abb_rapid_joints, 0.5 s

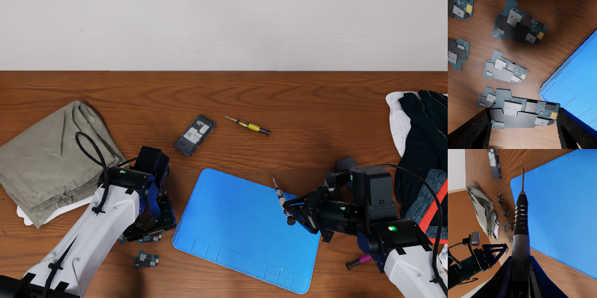R joints 8 64 37 -26 -41 60, 255 -102 153, 36 71 -60, -43 -45 -78, 15. L joints -13 85 54 -60 0 -30, 228 196 82, -1 1 -100, 30 -95 -1, 58. Camera 23 35 837, 48 1 -88, 1 -100 0
T_ROB_R: MoveAbsJ [7.7,64.4,37.5,-26.0,-41.0,59.6], vmax, fine, tool0;
T_ROB_R: g_MoveTo 14.8;
T_ROB_L: MoveAbsJ [-12.6,84.7,54.3,-60.4,0.3,-30.5], vmax, fine, tool0;
T_ROB_L: g_MoveTo 58.1;

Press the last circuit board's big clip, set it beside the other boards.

T_ROB_R: MoveAbsJ [-3.9,70.8,40.0,-21.9,-39.6,27.5], vmax, fine, tool0;
T_ROB_R: g_MoveTo 0.0;
T_ROB_L: MoveAbsJ [3.3,77.5,43.3,-57.1,0.2,-5.4], vmax, fine, tool0;
T_ROB_L: g_MoveTo 47.7;
